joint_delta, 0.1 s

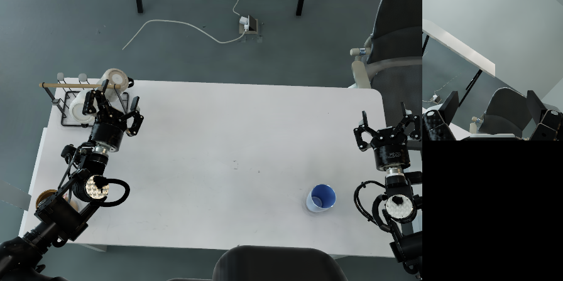R joints 13 -41 72 93 23 -5 14, 526 -365 366, 100 3 0, 2 -82 57, 88. L joints -33 52 -41 -98 -34 6 -28, 539 301 389, 99 -15 0, 11 70 70, 88. Camera 72 55 1209, 38 2 -93, 4 -100 0

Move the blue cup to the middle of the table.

R391483522599548474521500 L578543502387451512477500
